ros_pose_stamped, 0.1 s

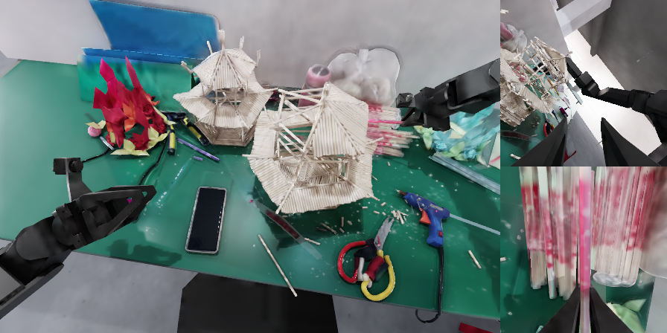R 626 -408 77, 30 17 -94, 95 -13 28, 8. L 354 192 230, 31 -91 29, -58 7 81, 34. Base. Camera 217 26 550, 50 0 -87, -1 -100 0
right_pose: {position: {x: 0.6264, y: -0.4082, z: 0.0765}, orientation: {x: 0.733, y: 0.657, z: 0.172, w: 0.038}}
right_gripper: {position: 0.0080}
left_pose: {position: {x: 0.3536, y: 0.1919, z: 0.2301}, orientation: {x: 0.591, y: -0.067, z: 0.341, w: 0.728}}
left_gripper: {position: 0.0340}
base: {forward: 0.0000, left: 0.0000, turn_left: 0.000}

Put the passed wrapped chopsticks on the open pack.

right_pose: {position: {x: 0.6296, y: -0.4118, z: 0.0600}, orientation: {x: 0.732, y: 0.657, z: 0.173, w: 0.043}}
right_gripper: {position: 0.0000}
left_pose: {position: {x: 0.3537, y: 0.1919, z: 0.2302}, orientation: {x: 0.591, y: -0.067, z: 0.342, w: 0.728}}
left_gripper: {position: 0.0352}
